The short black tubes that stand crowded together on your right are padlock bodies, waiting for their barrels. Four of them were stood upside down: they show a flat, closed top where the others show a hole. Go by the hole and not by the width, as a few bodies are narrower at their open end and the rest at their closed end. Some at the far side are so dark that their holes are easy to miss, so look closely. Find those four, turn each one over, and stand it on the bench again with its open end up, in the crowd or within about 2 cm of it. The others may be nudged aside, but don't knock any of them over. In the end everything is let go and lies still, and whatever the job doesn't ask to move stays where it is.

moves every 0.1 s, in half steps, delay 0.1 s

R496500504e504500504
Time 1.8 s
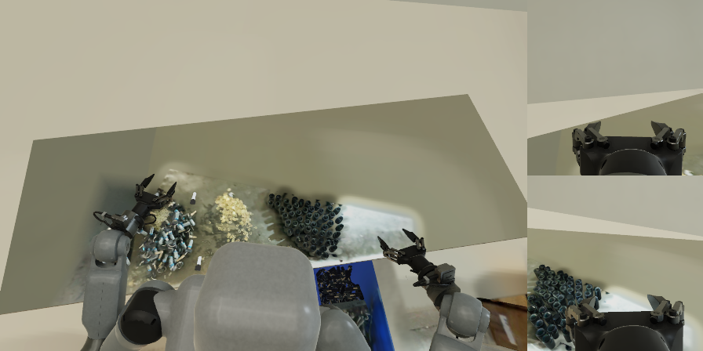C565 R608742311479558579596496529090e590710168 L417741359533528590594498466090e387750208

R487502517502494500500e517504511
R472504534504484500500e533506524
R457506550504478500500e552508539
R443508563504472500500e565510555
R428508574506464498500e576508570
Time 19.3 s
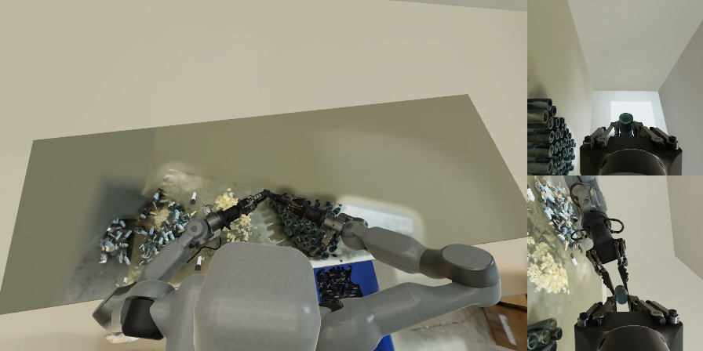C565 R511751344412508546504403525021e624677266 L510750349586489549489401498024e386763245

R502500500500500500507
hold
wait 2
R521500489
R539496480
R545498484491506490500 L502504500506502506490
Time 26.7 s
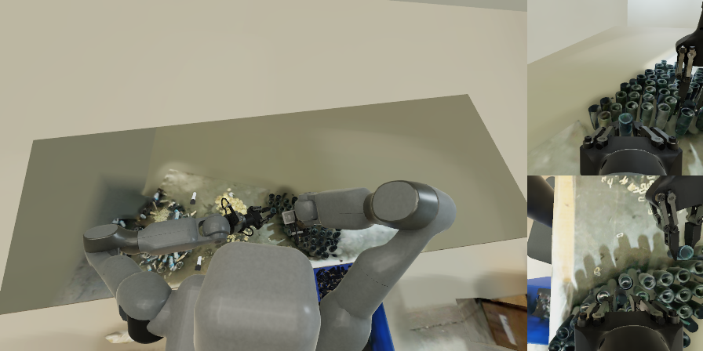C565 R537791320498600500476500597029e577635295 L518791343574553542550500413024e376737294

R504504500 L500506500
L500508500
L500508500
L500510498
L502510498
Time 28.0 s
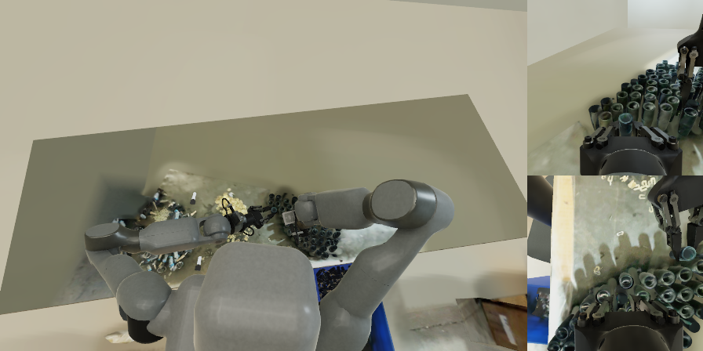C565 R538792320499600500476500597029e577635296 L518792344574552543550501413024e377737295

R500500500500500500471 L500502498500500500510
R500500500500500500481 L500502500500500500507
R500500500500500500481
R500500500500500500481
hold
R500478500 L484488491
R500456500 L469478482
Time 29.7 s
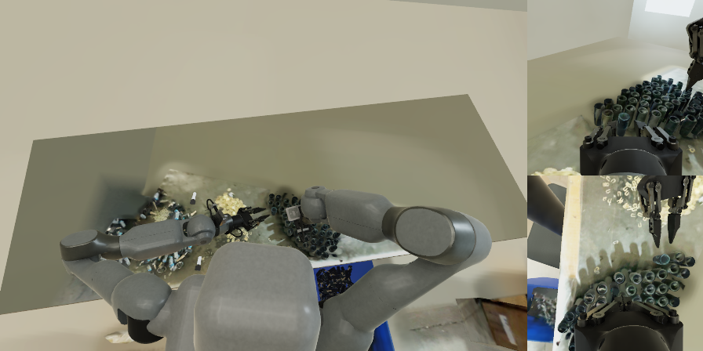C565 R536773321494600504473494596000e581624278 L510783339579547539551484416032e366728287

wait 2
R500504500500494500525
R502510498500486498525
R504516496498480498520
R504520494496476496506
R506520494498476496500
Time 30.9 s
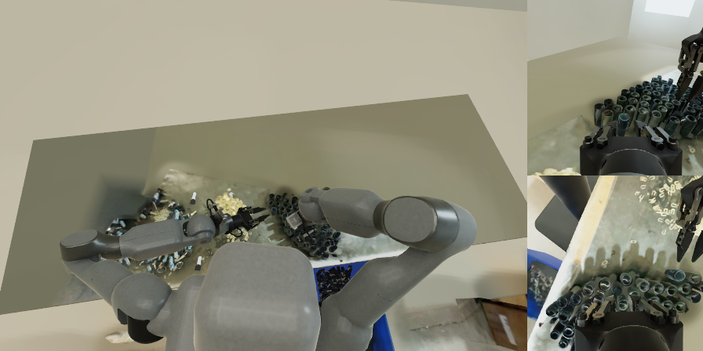C565 R537780320497600501443497582025e577626284 L510783339579547539551484416032e366728287

R504512498498488498500
R504512498498486498500
R502510498498490498500
R502510496500490498500e507512510
R502512498500486498500e509512512
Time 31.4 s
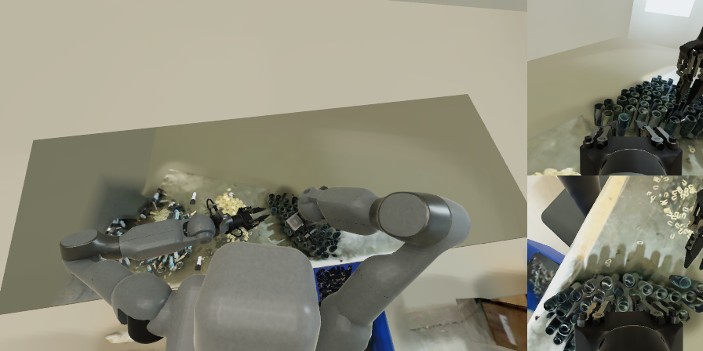C565 R538782320498600500435498576025e576627287 L510783339579547539551484416032e366728287

R500510494498490498500
R500506496
hold
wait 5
R498504500
R498508500
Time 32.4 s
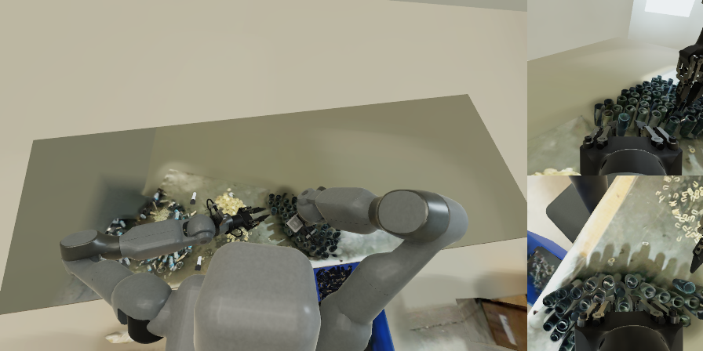C565 R538783319499600500431500572025e576628288 L510783339579547539551484416032e366728287

R500510500
R500510500
R500508500
R502508502e512512505
R502510502e514512505
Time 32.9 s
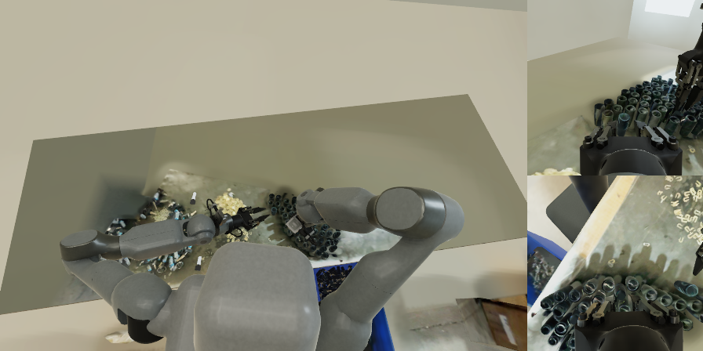C565 R538785319499600500430500572025e576630290 L510783339579547539551484416032e366728287

R498510500
R498510500
R500506502
R500508502
R500510502
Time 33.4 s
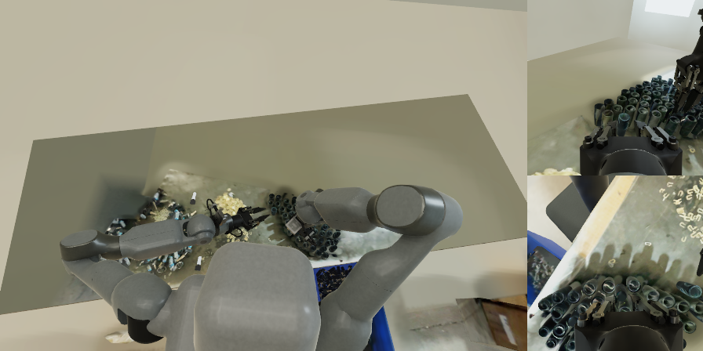C565 R538787319499600499430500572025e577632292 L510783339579547539551484416032e366728287

R500510502
R502510502
R502508502
R502508500
R502510502
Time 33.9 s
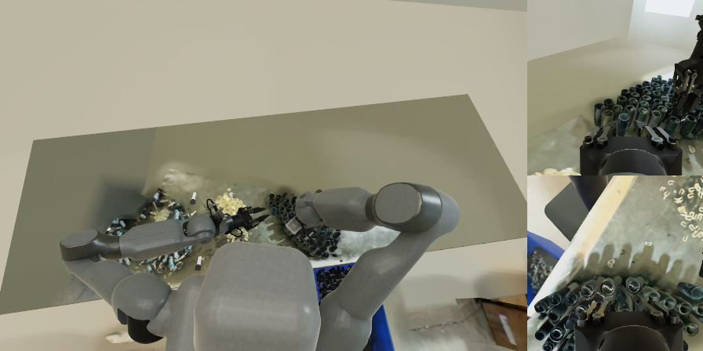C565 R538789319499600499430500572025e577633293 L510783339579547539551484416032e366728287

R502512502
R502512500e510512505
R502508500e510510503
hold
hold
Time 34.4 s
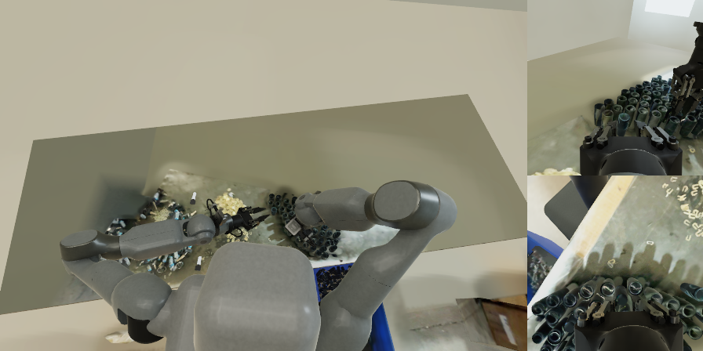C565 R538792319499600499430500572025e578635295 L510783339579547539551484416032e366728287

hold
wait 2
R500500500500500500475
R500500500500500500475
R500500500500500500480
R500500500500500500480
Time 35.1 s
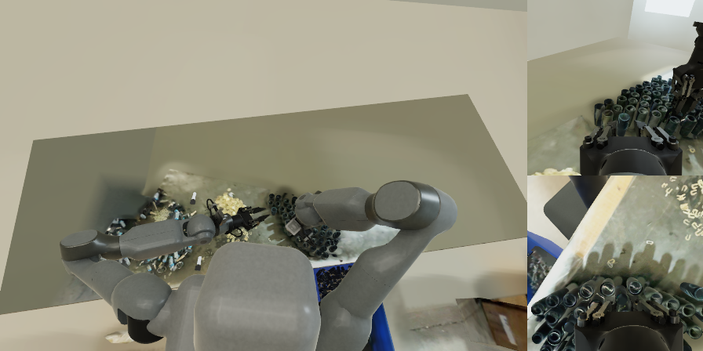C565 R538792319499600500431500572021e578635294 L510783339579547539551484416032e366728287

R500500500500500500480
R500476500
R500454500
R498432506 L500496500496498494514
R498424506 L498490500491496490514
R496440508 L494492502492496492510
R489446515509498514490 L494484504487496487500
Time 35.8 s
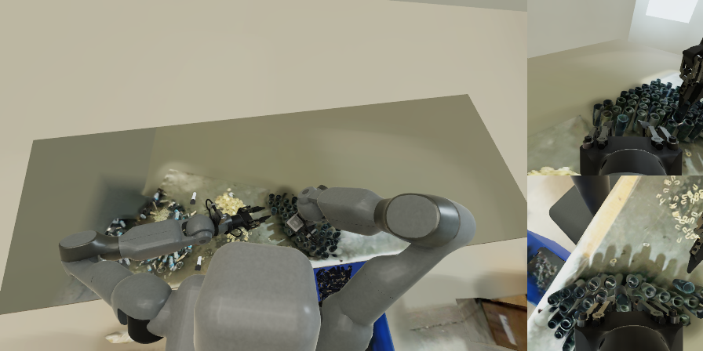C565 R538778319499600499431500572021e583629283 L510782339581545538552478417045e365728286

R483444515513498523490 L494478504481494477500
R479454523520502531490 L490476509477490475500
R475468525522500535490 L490478507475490475500
R475476519518500537490 L490474507477492473500
R475478521518502537490 L488476507477492475500
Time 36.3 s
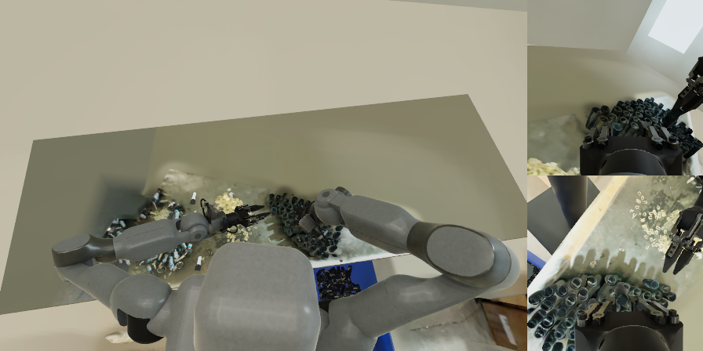C565 R533769324477596512432475568021e595630268 L509775339587535535549452427045e363726282

R475478521520502537490 L488476509477490475500
R473478519520500537490 L492474506477490473500e495506478
R473478519518500537490 L490476507475492473500e495508478
R473478521518502537490 L490476507475492473500
R475478523518502537490e566594451 L488474509477490475500
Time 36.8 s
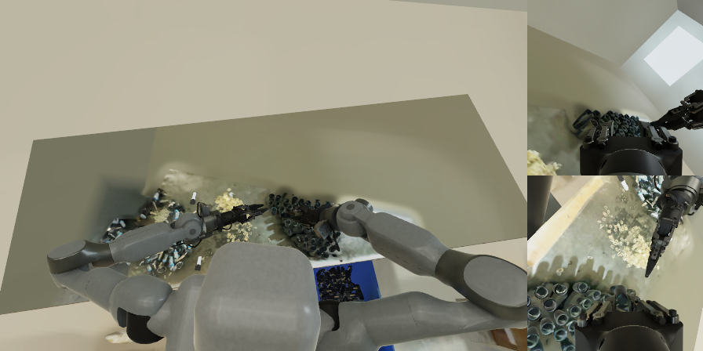C565 R526764330448581528444443560021e613644255 L507768341591520535538426444045e361727278

R475478521518500537490e564606451 L490476507477490475500
R473476525520502539490 L490474507477492473500
R475478523518502537490 L490476505475492473500
R475482519516500537490 L490476507475490475500
R477482521518500537490e527608477 L492476504477492475500
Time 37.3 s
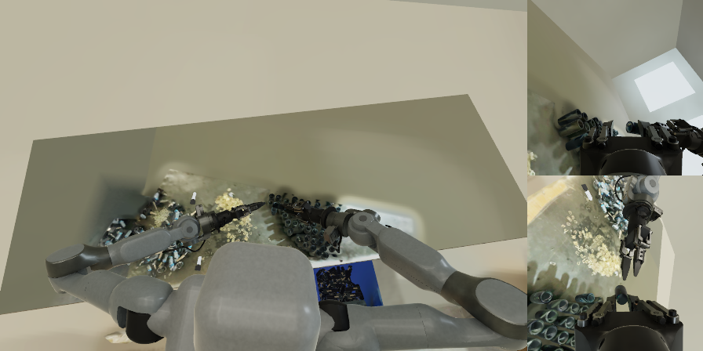C565 R519757337424551540468417545021e626668247 L504760343591505540519407469045e361728275

R477482521518500537490e518584497 L494474502477492473500
R477482521516502537490 L492474504477492473500
R479492517514500533490 L492474504477492473500
R477498511514496531490 L494472504475492473500e503518480
R480506505509496522490 L508476508481494479500e511528487
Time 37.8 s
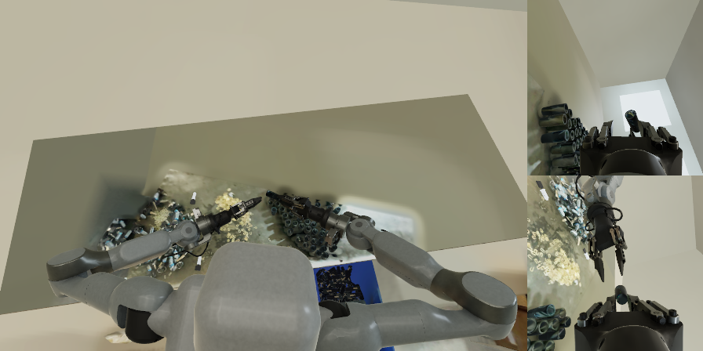C565 R514750343414519547495405529021e628680251 L502754344588494546499401489045e361730273

R484512501505496512490 L521480511487496487500
R488504501505498510490 L521484515491498490500
R492502500 L519490511496498494500
R496504498 L515494511
L513496511
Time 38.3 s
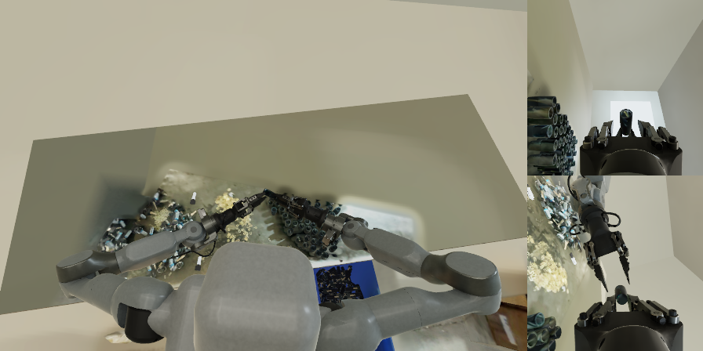C565 R511751344412508546504403525021e626681262 L506751346586489549489401498045e364736272

L509498510
R498498498 L509498510
L509498510
L508498508
L506498508
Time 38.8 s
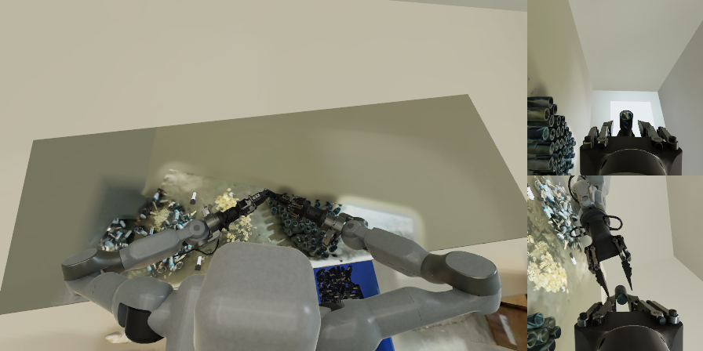C565 R511751344412508546504403525021e626681263 L509750348586489550488401498045e366738274

L504500506
L500500504
hold
hold
hold
L500498504500500500489
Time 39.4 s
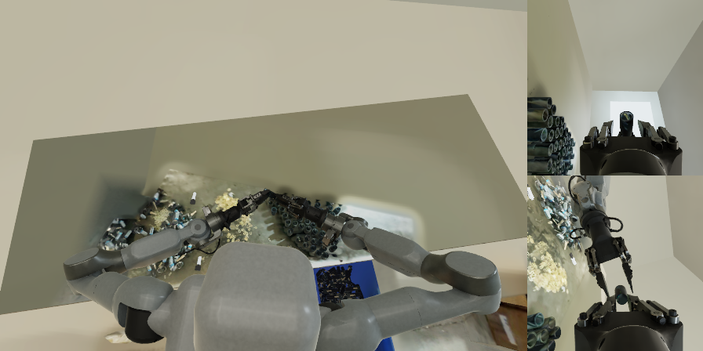C565 R511751344411508546504403525021e626681263 L510750349586489550488401498045e367739274

L500498504500500500489
L500498502500500500460
L500498500500500500463
L500500500500500500476
L500500500500500500479
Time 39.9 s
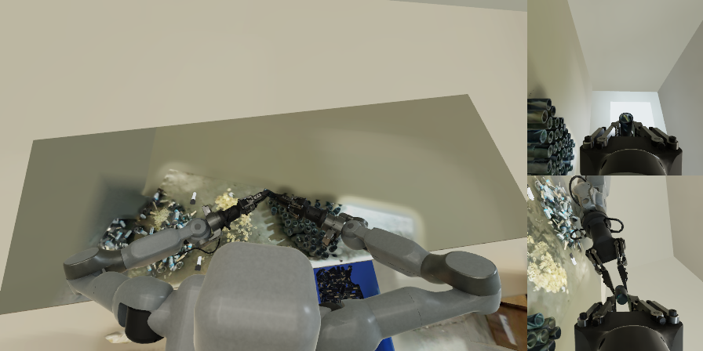C565 R511751344411508546504403525021e626681263 L510750349586489550489401498022e367739275

L500498500500500500479
L500500500500500500479
R500500500500500500514
R500500500500500500509
R500500500500500500507
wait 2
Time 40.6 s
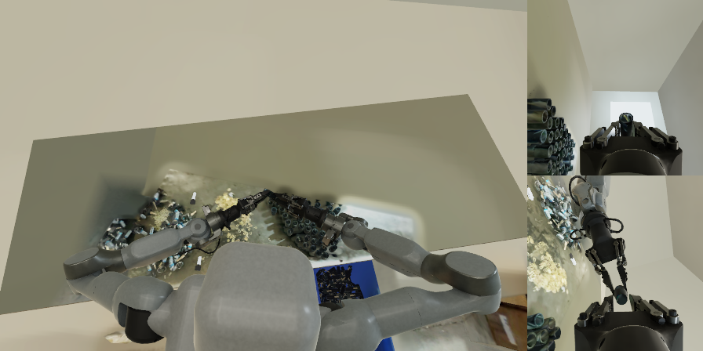C565 R511751344411508546504403525029e626681261 L510750349586489550489401498022e367739275

hold
R518498491
R537496480
R552504489492508492500 L502504498506502506490
R554508497483512487500 L504508494511504511490
R540502508481516485500 L503518490517506519490
R529500521481518483500 L505524486521508525490
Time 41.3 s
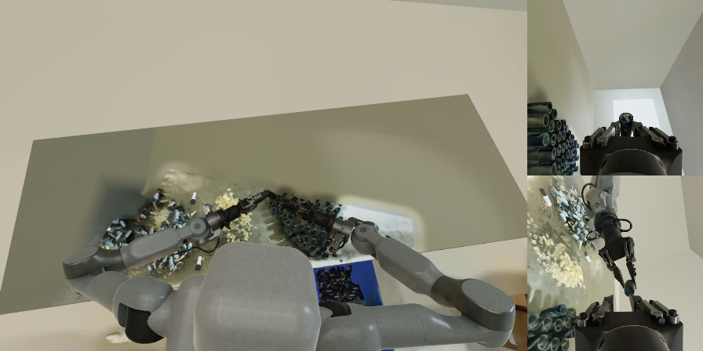C565 R521756340415524547495407538029e629687243 L510751348588492547496401490022e366737275

R519496521479518483500 L505524486521508527490
R519496523479518483500 L507522486523508527490
R517498521481516483500 L509520482523510527490
R517508515479514479500 L507522482524510529490
R515514511477512479500 L507522482526510529490
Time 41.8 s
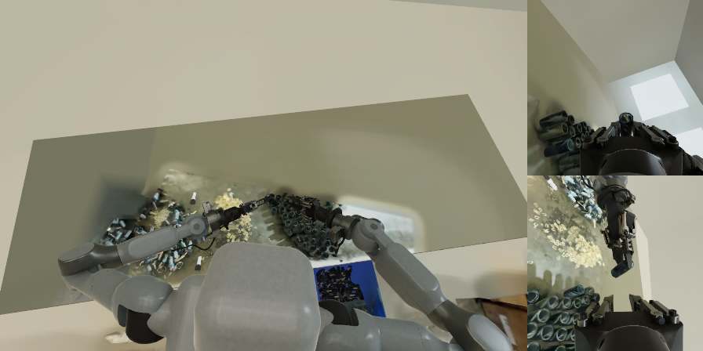C565 R527760344430549551487420559029e629695232 L512758345591507540521407468022e365734278

R515514511477510477500 L509520482523510527490e500498502
R517520511475510475500 L507522482523510527490e500500502
R516518509475510475500 L507518484525508525490
R516522509475510475500 L509518484523508525490
R518524509475512475500 L509520480523510527490
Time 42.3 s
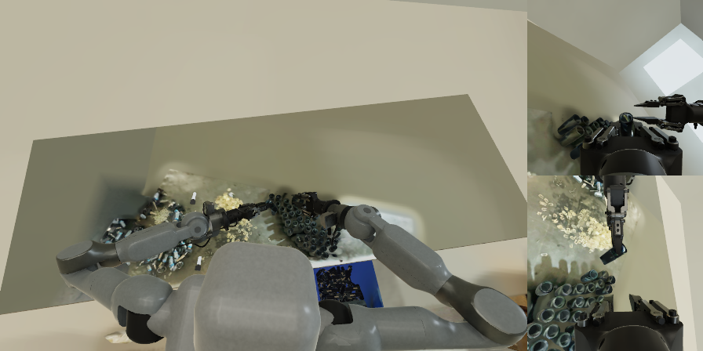C565 R531765347447572544482439577029e627676248 L513765341591521536539425447022e365732280

R518526509473512473500 L509520480523510527490
R516524509473510473500 L509520480523510527490
R519524511475510475500 L511520479523510527490
R519524511475512475500 L511518481523510527490
R519524511475512475500 L511518479523510525490
